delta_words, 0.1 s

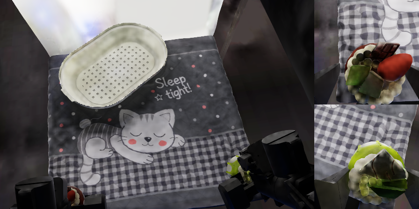R 200 633 153, -22 88 41, 89 1 46, 55. L -199 655 90, -7 87 49, 99 1 11, 86. Camera 691, 0 89 46, 100 0 0

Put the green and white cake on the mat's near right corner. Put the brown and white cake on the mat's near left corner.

R left 4 down 4 away 7 tipnear 15 tipright 8 close 4 L right 0 tipaway 0
